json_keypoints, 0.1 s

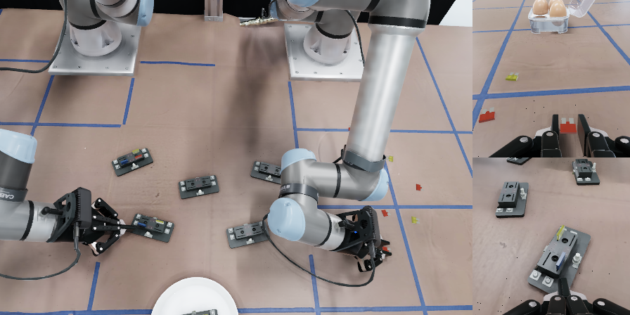R 617 -187 20, -15 72 -68, 98 20 0, 0. L 663 413 18, 6 87 -50, 100 -8 -1, 22. Camera 871 14 798, -50 6 -86, 2 100 6
{"right": {"points": [635.0, -273.7, 101.2, 607.0, -189.1, 20.2, 626.6, -185.0, 20.2]}, "left": {"points": [655.1, 308.8, 77.7, 683.8, 411.2, 18.1, 642.1, 414.4, 18.4]}}

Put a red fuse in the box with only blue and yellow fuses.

{"right": {"points": [634.9, -273.5, 101.4, 606.5, -188.9, 20.4, 626.5, -184.8, 20.3]}, "left": {"points": [655.2, 308.9, 74.8, 683.6, 411.2, 15.2, 642.1, 414.4, 15.4]}}
